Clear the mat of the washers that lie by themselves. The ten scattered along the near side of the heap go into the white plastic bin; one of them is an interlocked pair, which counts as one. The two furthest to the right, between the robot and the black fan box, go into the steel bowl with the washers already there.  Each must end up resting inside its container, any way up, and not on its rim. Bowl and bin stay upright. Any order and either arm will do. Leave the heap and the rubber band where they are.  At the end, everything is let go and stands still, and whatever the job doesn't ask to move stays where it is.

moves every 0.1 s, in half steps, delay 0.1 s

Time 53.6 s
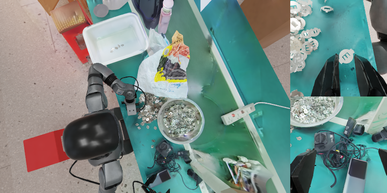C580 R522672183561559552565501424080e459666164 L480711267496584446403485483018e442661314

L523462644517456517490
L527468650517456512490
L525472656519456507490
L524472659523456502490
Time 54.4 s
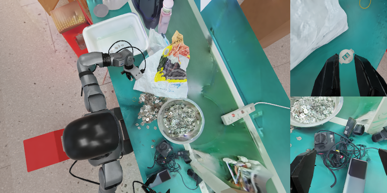C580 R522672183561559552565501424080e459666164 L482702318505594468429481432018e437644316

L512434662537456473490
L506430661538456471490
L491438662542454472490
L475450663546450474490
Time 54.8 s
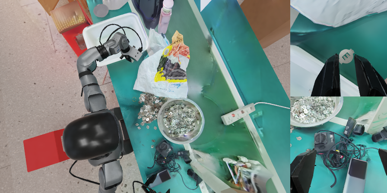C580 R522672183561559552565501424080e459666164 L483693345524597491448505415018e437644316

L452494651543450479490
L434532636541450485490
L422574610537452492490
L420590592535456498490
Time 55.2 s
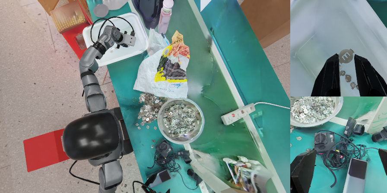C580 R522672183561559552565501424080e459666164 L475695370533591524478532408018e438648316

L430590566529462502490
L435580551528468506490
L445558535521476507490
L459538526517482506490
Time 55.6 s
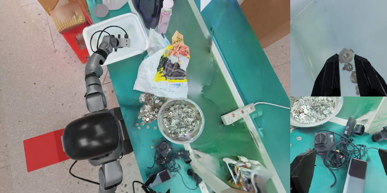C580 R522672183561559552565501424080e459666164 L464712380526586544499546411018e440658315

L472514518511490504521
L483502511508496503521
L492492510504498501516
L495494507
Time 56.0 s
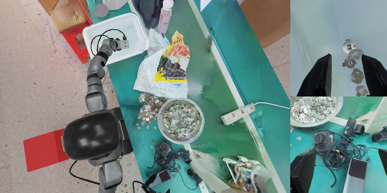C580 R522672183561559552565501424080e459666164 L461716382522584550503551414037e441661314

L494494506
L494494504
L496494505
L499494504
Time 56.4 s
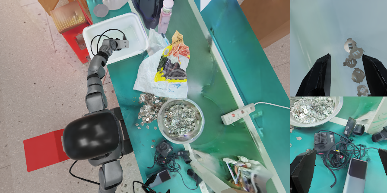C580 R522672183561559552565501424080e459666164 L460716382521584550503551414038e442661314

L501494504
L499496502
hold
hold
